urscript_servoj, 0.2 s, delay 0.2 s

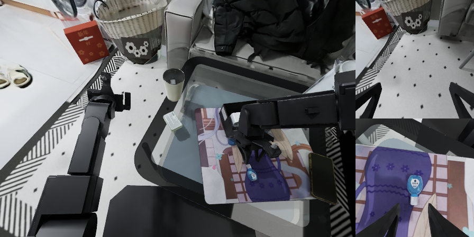R joints -66 36 118 -93 71 43 -72, 367 -235 46, -62 -14 -77, -21 98 0, 40. L joints 6 -8 1 86 0 0 -36, 611 279 72, 83 11 -54, 3 -99 -15, 99. Torso joints 200. Base. Camera 216 23 581, 50 0 -87, 2 -100 2
servoj([-1.1500, 0.6275, 2.0568, -1.6255, 1.2392, 0.7466, -1.2619]) # right
rq_move(152) # right
servoj([0.1110, -0.1456, 0.0198, 1.4990, -0.0077, -0.0073, -0.6199]) # left
rq_move(2) # left
set_torso([0.200])
set_base([0.000, 0.000, 0.0000])

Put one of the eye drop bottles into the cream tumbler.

servoj([-1.1406, 0.6275, 2.0512, -1.6088, 1.2409, 0.7480, -1.2656]) # right
rq_move(150) # right
set_base([0.000, 0.000, 0.0005])
